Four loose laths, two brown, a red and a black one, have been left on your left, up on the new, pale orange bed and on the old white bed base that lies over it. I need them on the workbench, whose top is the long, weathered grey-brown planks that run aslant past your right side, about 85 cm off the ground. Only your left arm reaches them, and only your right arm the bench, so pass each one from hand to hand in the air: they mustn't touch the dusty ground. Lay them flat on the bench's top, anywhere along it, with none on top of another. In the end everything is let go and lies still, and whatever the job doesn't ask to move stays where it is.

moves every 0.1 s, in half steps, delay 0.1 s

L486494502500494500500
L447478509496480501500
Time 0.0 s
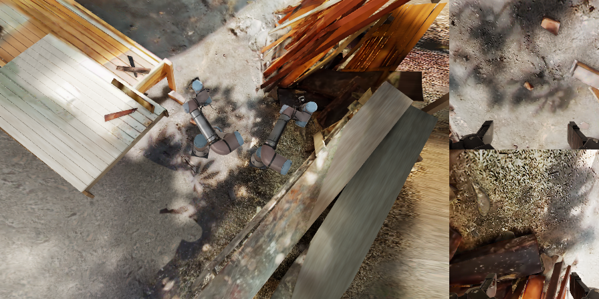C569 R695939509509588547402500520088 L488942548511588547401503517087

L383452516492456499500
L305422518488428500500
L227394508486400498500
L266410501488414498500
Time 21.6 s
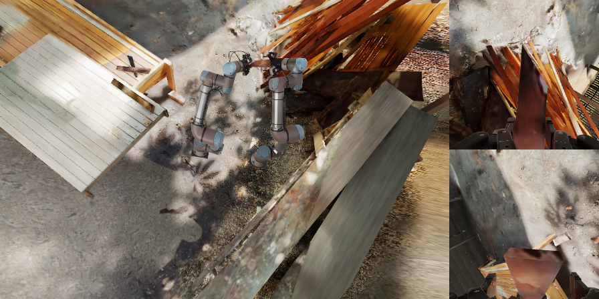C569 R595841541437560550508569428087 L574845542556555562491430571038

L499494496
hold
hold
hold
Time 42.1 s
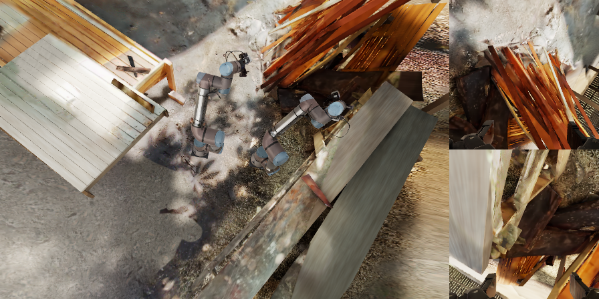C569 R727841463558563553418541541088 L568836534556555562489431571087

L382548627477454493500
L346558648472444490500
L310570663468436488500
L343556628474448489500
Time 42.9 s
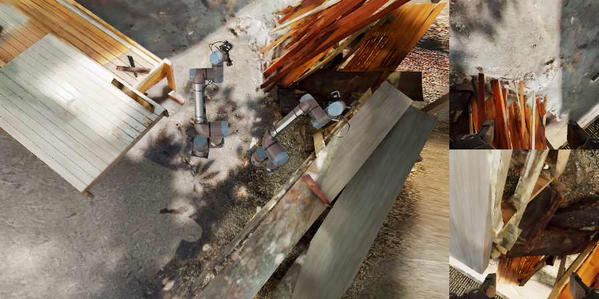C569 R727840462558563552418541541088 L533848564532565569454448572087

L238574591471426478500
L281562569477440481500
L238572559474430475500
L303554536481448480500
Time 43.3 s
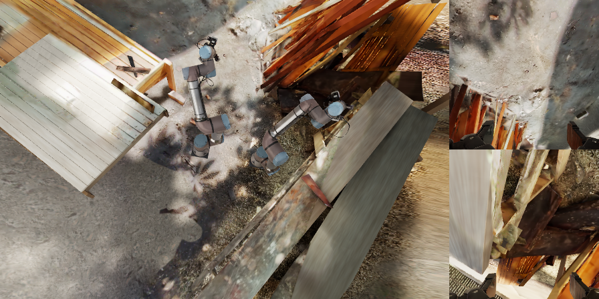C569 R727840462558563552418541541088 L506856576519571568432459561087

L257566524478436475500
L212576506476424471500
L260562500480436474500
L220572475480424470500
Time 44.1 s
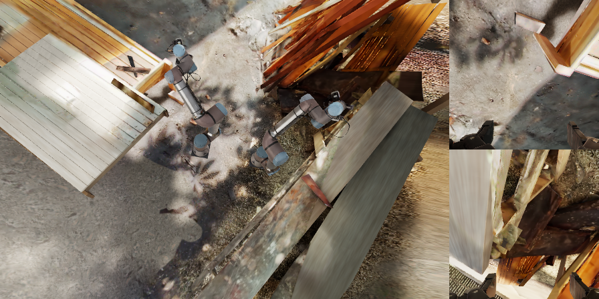C569 R727840462558563552418541541088 L448871576499580561403484520087

L246568393487426465500
L315550416493446475500
L291558385492436471500
L277564352494426467500
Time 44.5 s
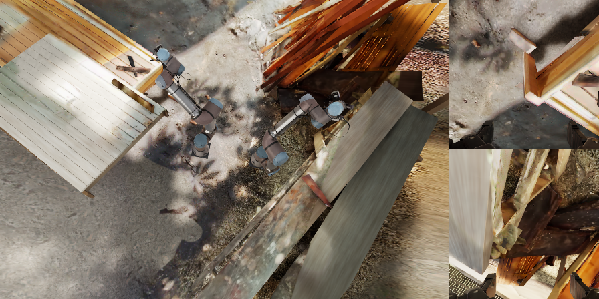C569 R727840462558563552418541541088 L419878566492583555400496492087

L320554375494440473500
L308558346496432468500
L313560325497430466500
L354548356499444474500
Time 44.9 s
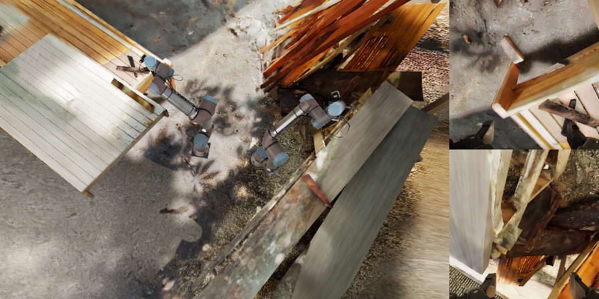C569 R727840462558563552418541541088 L395884550488585550407507465087

L355552338500440472500
L364550328500440472500
L369552320502438471500
L381550318502440471500
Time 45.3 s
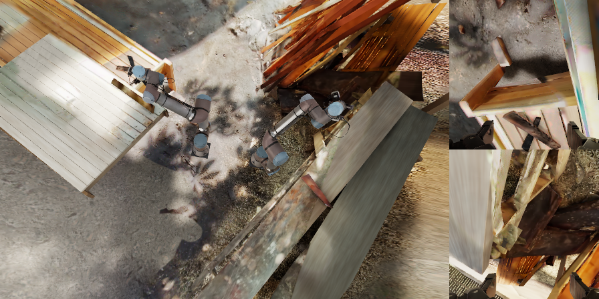C569 R727841462558563552418541541088 L377890530486587547420517443087

L401544334503446475500
L425536361503456479500
L448526396504468485500
L467518434503480490500
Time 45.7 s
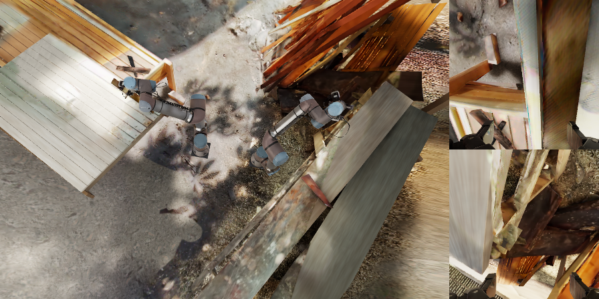C569 R727841462558563552418541541088 L364895510484588544437525427087

L481512462501488494500
L489508481501494496500
L495504491
L497504494
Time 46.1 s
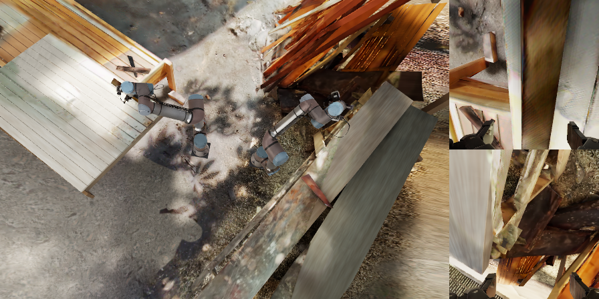C569 R727841462558563552418541541088 L361897504484588544442528423087

hold
hold
hold
hold
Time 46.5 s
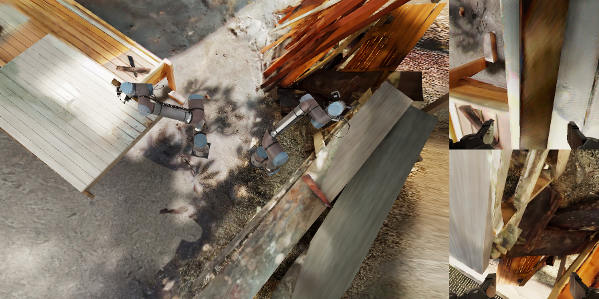C569 R727841462558563552418541541088 L361897504484588544443528423087

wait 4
L499506504
L497512508
L495520511
L496522513
L498524514
L498526514
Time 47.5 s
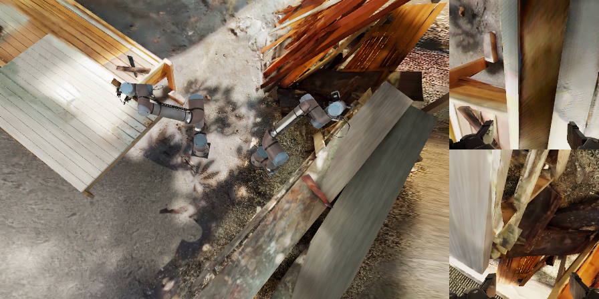C569 R727841462558563552418541541088 L360900505485588544443529423087

L498526514
L498526514
L497528510
L499528506
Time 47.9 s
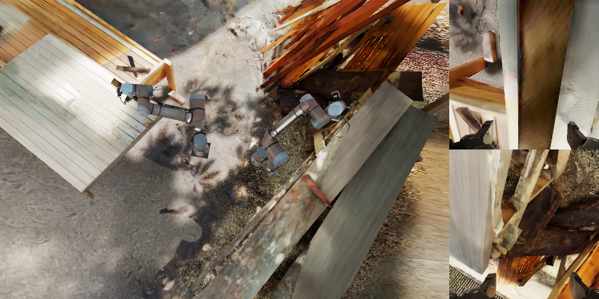C569 R727841462558563552418541541088 L360903506485588544443529423087

L500528502
L500528500
L500526500
L500520500
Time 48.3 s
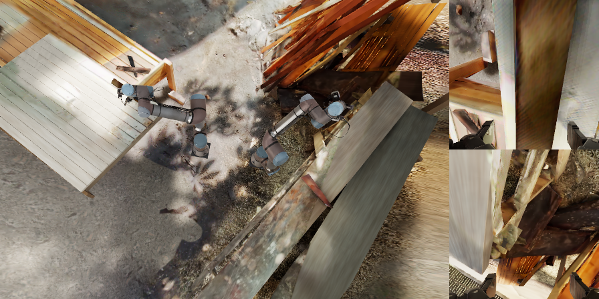C569 R727841462558563552418541541088 L359907507485588544443529423087

L503514504500498502500
L507512505
L507508507500496502500
L507508507
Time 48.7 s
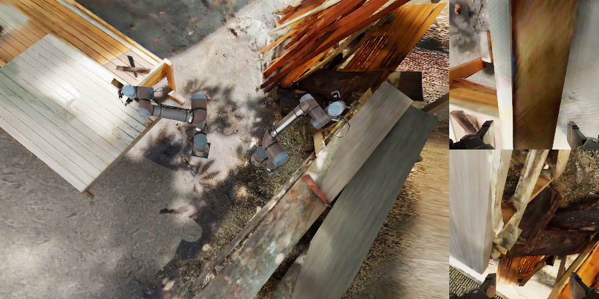C569 R727841462558563552418541541088 L360909507484588544443529423087

L505508505
L503508504
L502510502
L502508500
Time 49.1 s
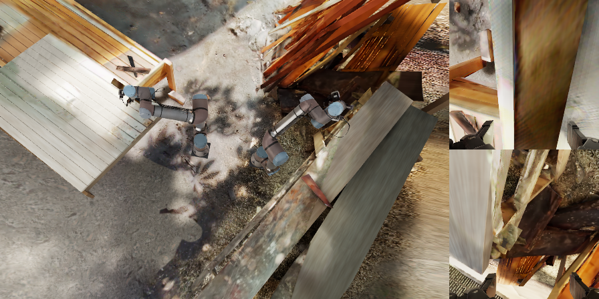C569 R727841462558563552418541541088 L360910508484588544444529422087

L502508500
L502508500
L502506500
L502508500
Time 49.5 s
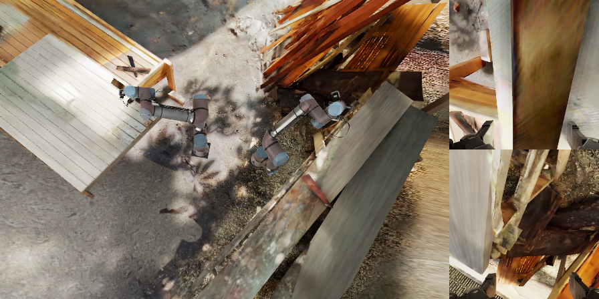C569 R727841462558563552418541541088 L360911508483588544444528422087

L502510500
L500500500
hold
L500498500
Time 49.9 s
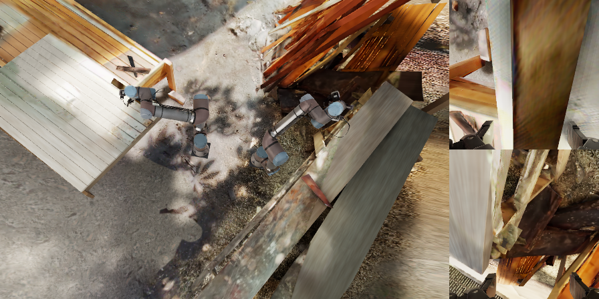C569 R727841462558563552418541541088 L360911508482588544444528422087

hold
hold
hold
hold
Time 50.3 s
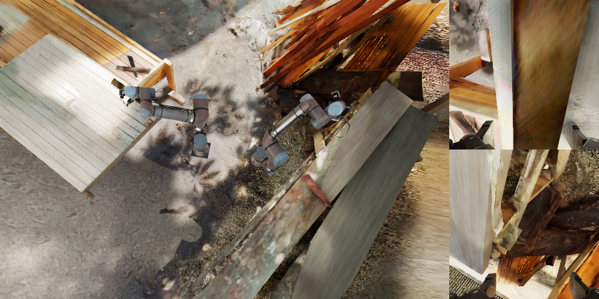C569 R727841462558563552418541541088 L360911508483588544444528422087

hold
L500500500500500500460
L500502500498500500460
L500496500498500500460
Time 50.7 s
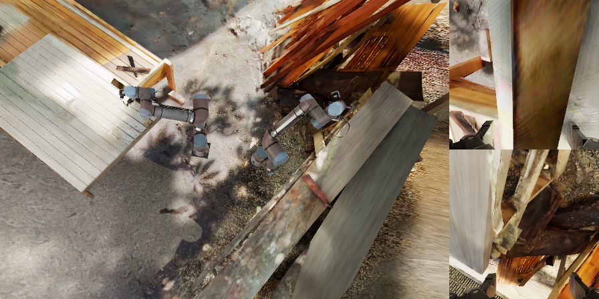C569 R727841462558563552418541541088 L360911508483588544444528422087

L500490500
L503472494500500498460
L504452487500500498460
L500500500
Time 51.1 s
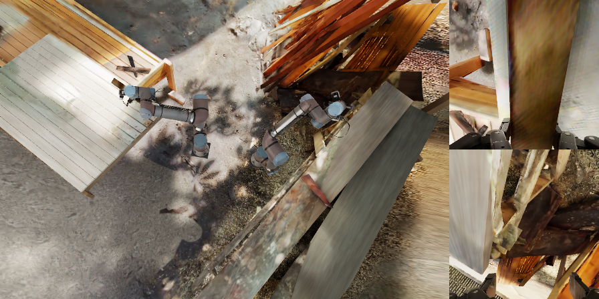C569 R727841462558563552418541541088 L360910507483588544444528422050

L500500500
L498512502
L499512504500500502514
L501504504
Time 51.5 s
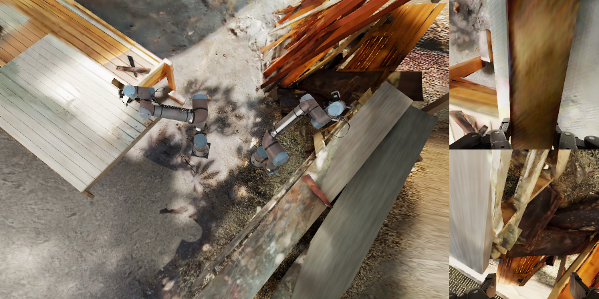C569 R727841462558563552418541541088 L360910507483588544444528422050

hold
hold
L502498500500500500496
L502498500500500500486
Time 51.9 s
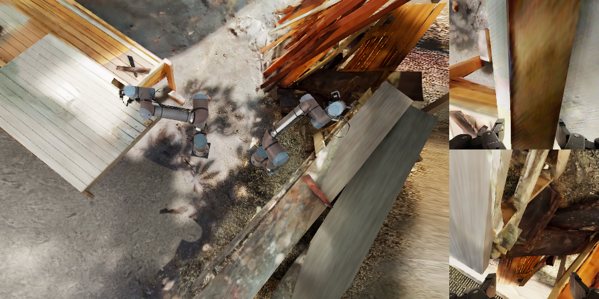C569 R727841462558563552418541541088 L360911507483588544444528422063

L500498500500500500486
L500498500500500500486
hold
hold
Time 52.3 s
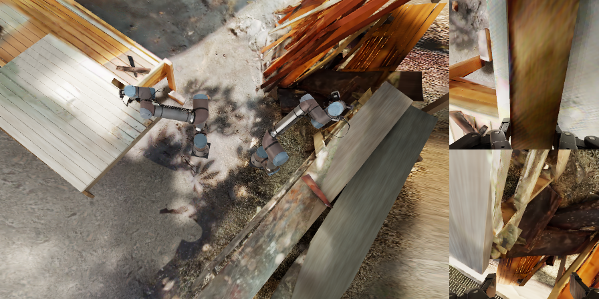C569 R727841462558563552418541541088 L360910507482588544444528422050

hold
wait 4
L501482494500500500460
L505462489500500500460
L506444485500500500460
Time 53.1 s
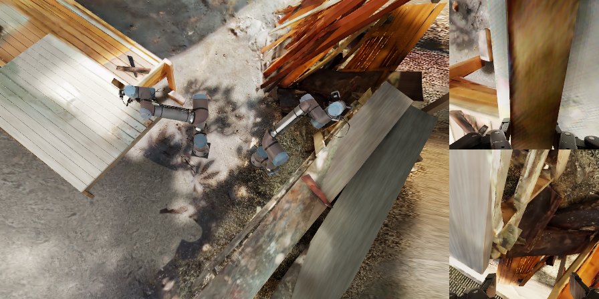C569 R727841462558563552418541541088 L360910507483588544444528422050

L508432481
L508424481
L508422481
L506440485
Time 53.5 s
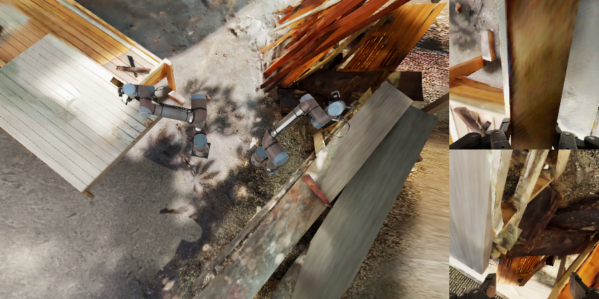C569 R727841462558563552418541541088 L361902506483588544444528422049

L505458489
L503476494
L501488496
L501494496
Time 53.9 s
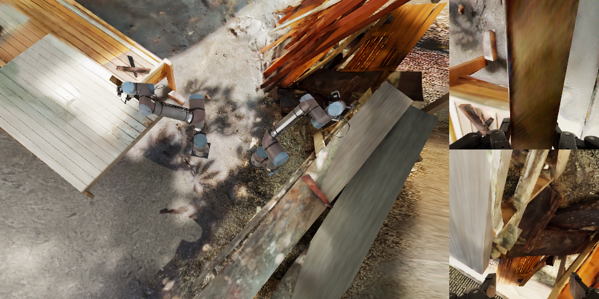C569 R727841462558563552418541541088 L361896504483588544444528422049

hold
hold
hold
hold
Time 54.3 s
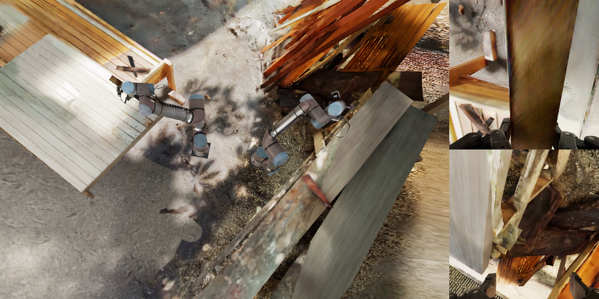C569 R727841462558563552418541541088 L362896504483588544444528422049

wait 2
L504500512500504500490
L516496542499512504490
L536492588497526510490
L561486643494544517490
L596478693493560525490
L634472736492576533490
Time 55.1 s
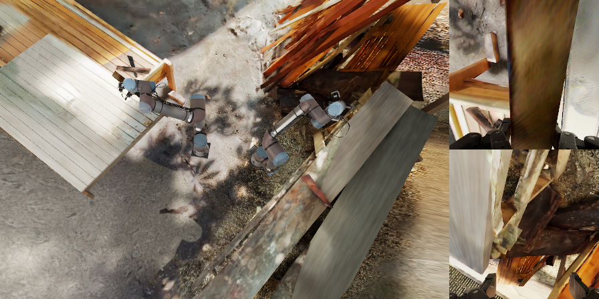C569 R727841462558563552418541541088 L365895513484588545436525427049

L616476692495562527490
L649472710496572531490
L683468722499580534490
L655474677500564528490
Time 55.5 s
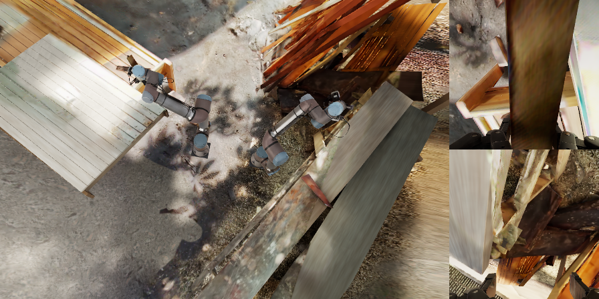C569 R727841462558563552418541541088 L380892538486587547416514448049

L693468692500574532490
L647476638501554524490
L687470651504564528490
L724464654506572531490
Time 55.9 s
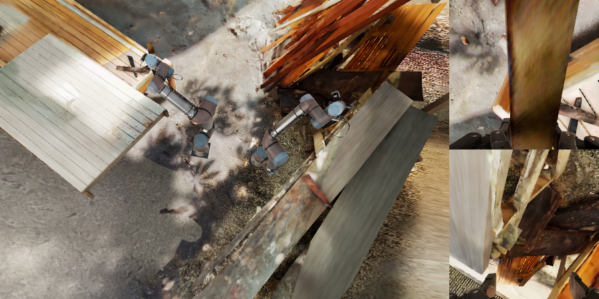C569 R727841462558563552418541541088 L400888560489586550403503475049

L688470622505560526490
L714466621508564529490
L722466610510564529490
L729464599510564529490
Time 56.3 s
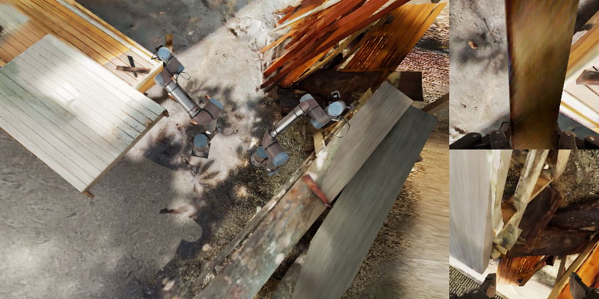C569 R727841462558563552418541541088 L424885576494583555400492501049

L712468581509558525490
L669474558509546519490
L614482535506530511490
L567490519503518508490
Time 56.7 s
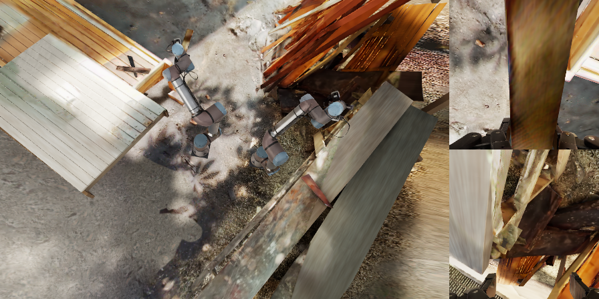C569 R727841462558563552418541541088 L448881587499581559405481524049

L536494509503510504490
L517496504
L508498501
L504500501
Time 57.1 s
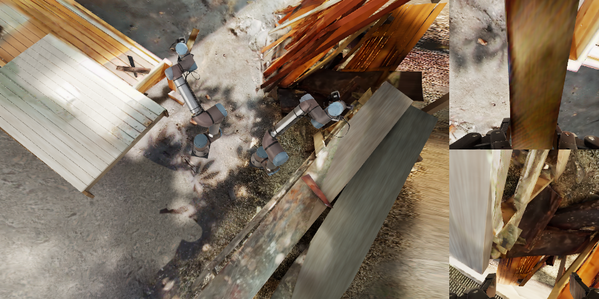C569 R727841462558563552418541541088 L454880589500580560407479529049

L504500499
hold
hold
L512498502500502502490
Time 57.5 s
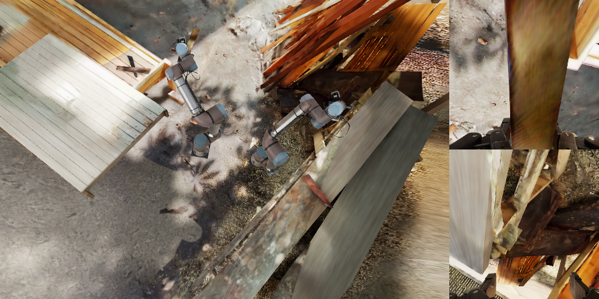C569 R727841462558563552418541541088 L455880589501580560407479530049

L544492510503510504490
L595486520505524509490
L659476527510540515490
L725466526515556522490
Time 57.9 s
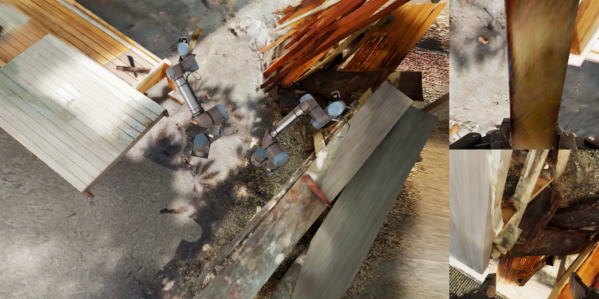C569 R727841462558563552418541541088 L460879590502579561409477533049

L785456519520572526490
L735462509517558522490
L771456490521566523490
L800450464525574523490
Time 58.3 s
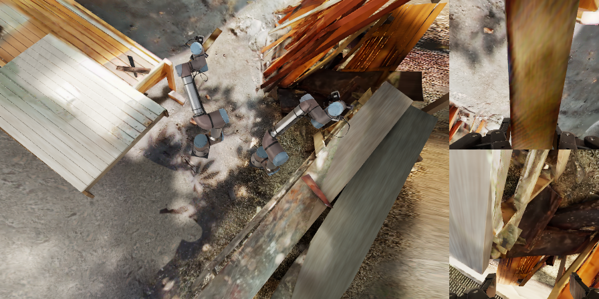C569 R727841462558563552418541541088 L489874593511576565422466553049

L743460464521560519490
L776452437525568519490
L701464445518550514490
L735458418524560515490
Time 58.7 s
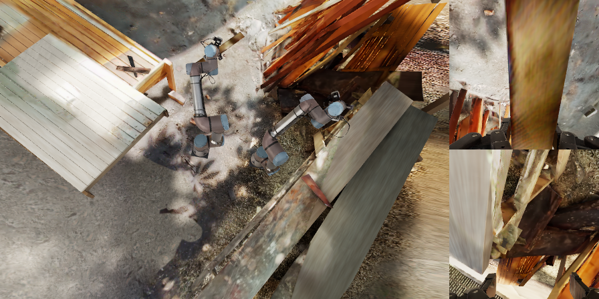C569 R727841462558563552418541541088 L521869589523571567443454568049

L758450389528566514490
L711460403524554513490
L724454377526558513490
L714454365528558510490
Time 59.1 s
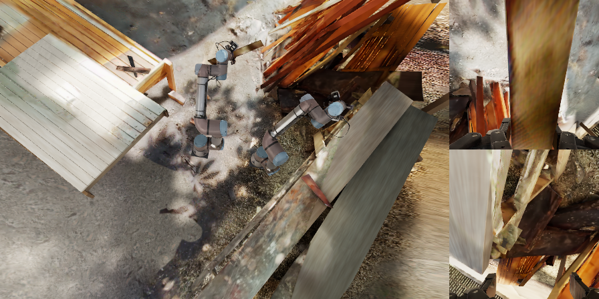C569 R727841462558563552418541541088 L549864578535566567463444574049

L706454353527558508490
L683458359525554507490
L638468385519542506490
L588478422512528502490
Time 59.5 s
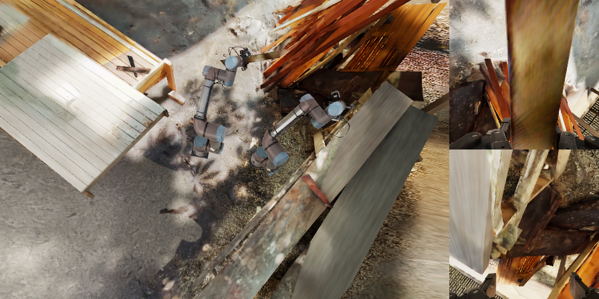C569 R727841462558563552418541541088 L574859562548560564483435574049

L550488453508516501490
L525494476504508501490
L511496489
L503498496
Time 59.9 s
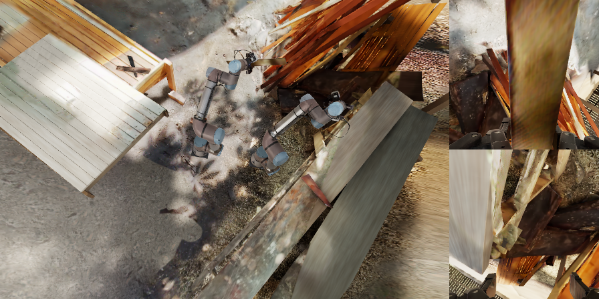C569 R727841462558563552418541541088 L582857554554558561491432572049

hold
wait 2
R497500508500498500500
R490500532500490498500
R477500570497476496500
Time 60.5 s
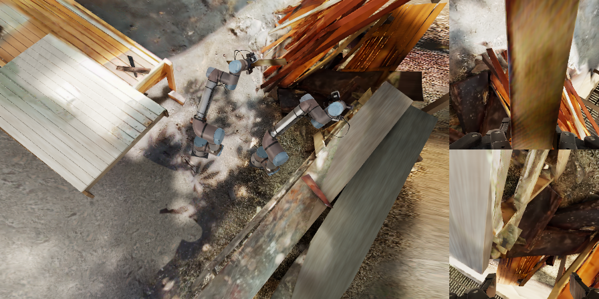C569 R727841463558563553418541541088 L583856554554558561492431572049

R459500614495458495500
R433500660491440491500
R402502701490422487500
R365502732488408485500
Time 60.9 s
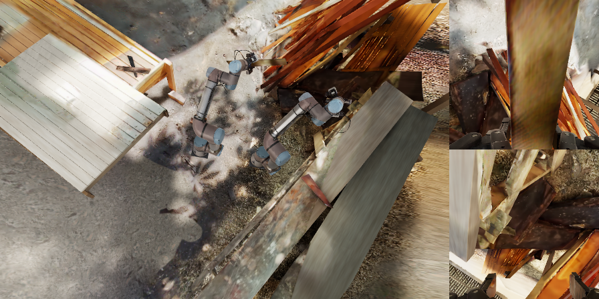C569 R723841475550563559414543528088 L583856554554558561492431572049

R385502685492424487500
R355502697492416485500
R321502703494406483500
R348500661494424487500
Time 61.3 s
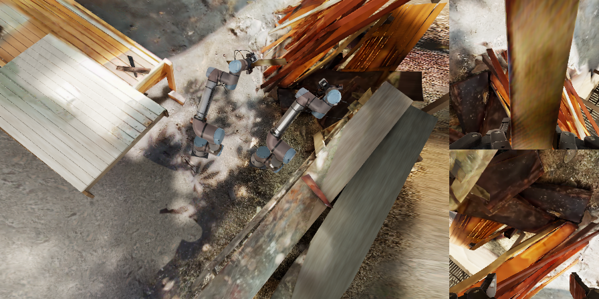C569 R708841500531563571413549495088 L582856554554558561491431572049

R307500673496412482500
R269500672497402480500
R308500634500420484500
R268500634502408482500
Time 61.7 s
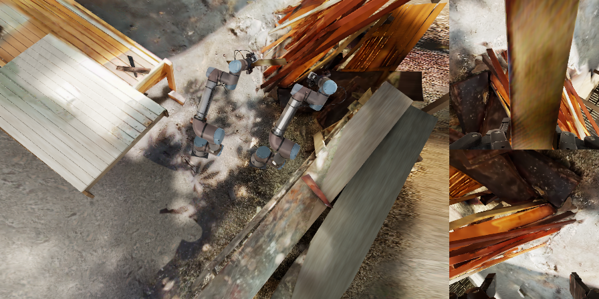C569 R686841521508563577424554464088 L582856554554558561491431572049

R236500622503400479500
R284500591502420484500
R253500581504410483500
R234500564506408483500
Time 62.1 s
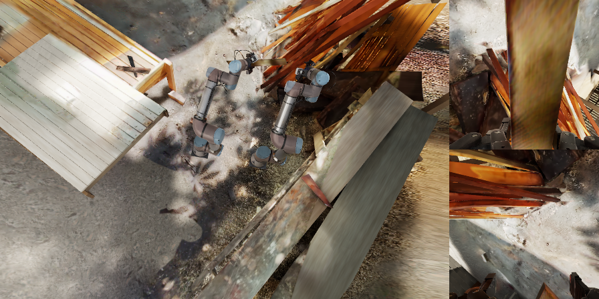C569 R658841536484563576447559440088 L582856554554558561491431572049

R286500545506426487500
R270500531508422487500
R268500515510422487500
R264500501511420489500
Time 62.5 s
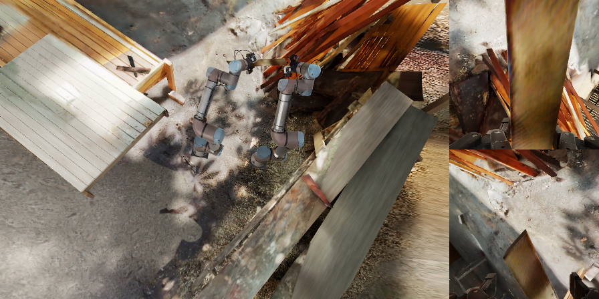C569 R630841543463563568474564427088 L582856554554558561491431572049

R275498490511424489500
R306498481509434491500
R354498481507450493500
R405500484505468495500
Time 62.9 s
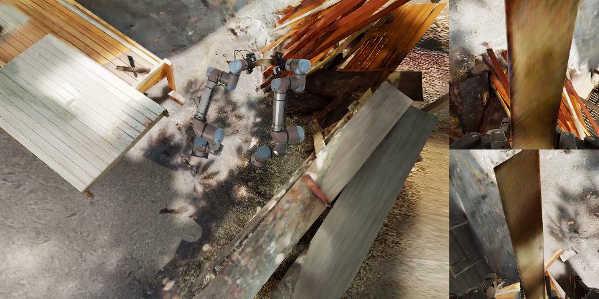C569 R604841542446562557500567426088 L582856554554558561491431572049

R446500489504482497500
R473500494502490500500
R488500498
R494500499
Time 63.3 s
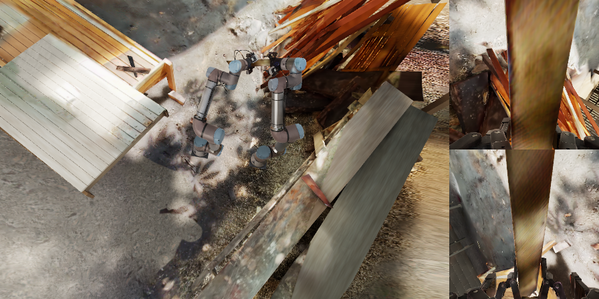C569 R595841541441562552508568428088 L582856554554558561491431572049

hold
hold
hold
hold
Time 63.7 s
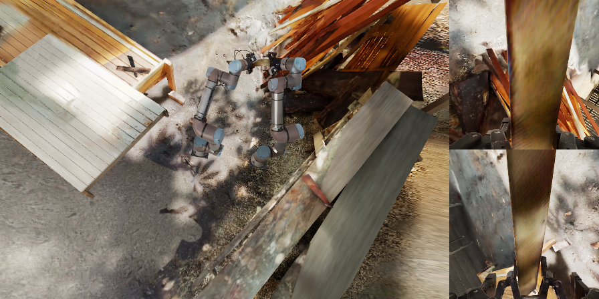C569 R595841541441562551509569428088 L582856554554558561491431572049

hold
L497480478
L494460458
L492442441
L489432429500502498490
L489432431
L489438435
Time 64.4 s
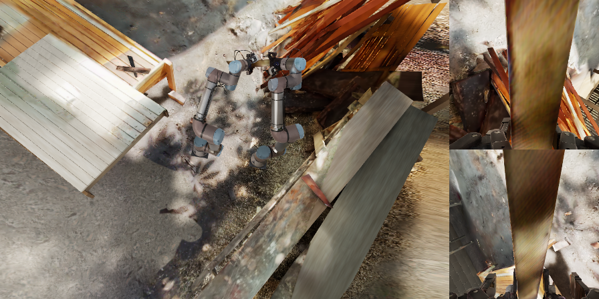C569 R595841541441562551509569428088 L582851548554558561492431572049

L492454453
L496470468
L498482482
L499492492
